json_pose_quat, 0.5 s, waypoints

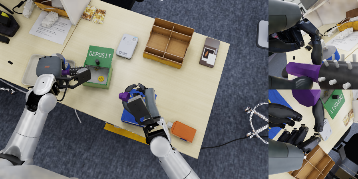R 350 68 215, -3 96 -29, 99 7 14, 32, tips 21 90 50, 6 147 132, -22 86 78, -43 102 81, -63 119 75. L 395 352 129, 15 14 -98, -89 -41 -19, 19, tips 21 -60 63, 14 -129 133, -18 -102 59, -38 -117 64, -56 -130 67. Camera 195 -10 851, 28 9 -96, 29 -96 0
{"right": {"position": [0.350, 0.068, 0.215], "rotation": [0.396, -0.516, -0.616, -0.444], "gripper": 0.032, "thumb": [0.021, 0.090, 0.050], "index": [0.006, 0.147, 0.132], "middle": [-0.022, 0.086, 0.078], "ring": [-0.043, 0.102, 0.081], "little": [-0.063, 0.119, 0.075]}, "left": {"position": [0.395, 0.352, 0.129], "rotation": [0.099, -0.840, 0.534, -0.023], "gripper": 0.019, "thumb": [0.021, -0.060, 0.063], "index": [0.014, -0.129, 0.133], "middle": [-0.018, -0.102, 0.059], "ring": [-0.038, -0.117, 0.064], "little": [-0.056, -0.130, 0.067]}}

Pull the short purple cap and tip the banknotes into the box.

{"right": {"gripper": 0.000, "thumb": [0.021, 0.089, 0.051]}, "left": {"position": [0.440, 0.356, 0.145], "rotation": [0.239, -0.696, 0.664, 0.132], "gripper": 0.000, "index": [0.014, -0.130, 0.134]}}
